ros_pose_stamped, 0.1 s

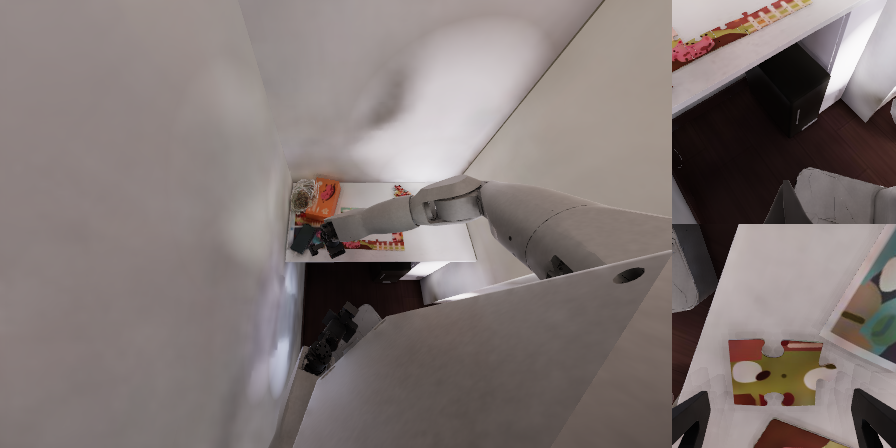R 454 -185 32, -2 0 -100, 98 -22 -2, 75. L 201 -66 181, 20 -75 -63, -97 -25 -1, 0. Base. Head -38 65. Camera 183 7 983, 34 -27 -90, -62 -79 0
right_pose: {position: {x: 0.4545, y: -0.1850, z: 0.0325}, orientation: {x: -0.780, y: -0.626, z: 0.008, w: 0.007}}
right_gripper: {position: 0.0748}
left_pose: {position: {x: 0.2005, y: -0.0663, z: 0.1814}, orientation: {x: 0.712, y: -0.554, z: 0.343, w: 0.263}}
left_gripper: {position: 0.0000}
base: {forward: 0.0000, left: 0.0000, turn_left: 0.000}
head: {pan: -0.668, tilt: 1.132}

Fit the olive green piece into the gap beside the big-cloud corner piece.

right_pose: {position: {x: 0.4550, y: -0.1845, z: 0.0273}, orientation: {x: -0.775, y: -0.632, z: 0.007, w: 0.007}}
right_gripper: {position: 0.0754}
left_pose: {position: {x: 0.2006, y: -0.0664, z: 0.1817}, orientation: {x: 0.711, y: -0.554, z: 0.344, w: 0.262}}
head: {pan: -0.668, tilt: 1.130}
